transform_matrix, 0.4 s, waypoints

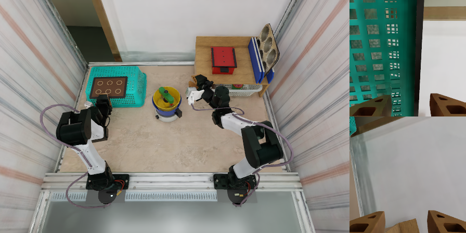R 420 -104 251, 78 63 4, 18 -28 94, 33. L 427 353 104, 99 0 -11, 11 1 99, 30. Camera -168 -28 960, 48 1 -88, 0 -100 -1
right matrix: -0.602 0.175 0.779 0.420 0.729 -0.277 0.626 -0.104 0.325 0.945 0.039 0.251; gripper: 0.033
left matrix: -0.006 0.113 0.994 0.427 1.000 0.012 0.004 0.353 -0.011 0.994 -0.113 0.104; gripper: 0.030

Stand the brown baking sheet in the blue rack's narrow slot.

right gripper: 0.032
left matrix: -0.006 0.108 0.994 0.429 1.000 0.011 0.004 0.353 -0.010 0.994 -0.108 0.105; gripper: 0.028
